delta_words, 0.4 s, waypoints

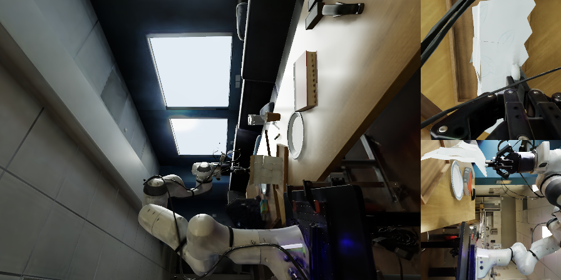R 1422 179 149, -1 100 2, -99 -1 10, 8. Camera 408, 100 -4 -3, 4 100 0

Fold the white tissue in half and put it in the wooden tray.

R right 60 down 58 near 10 tipnear 1 cw 1 close 8
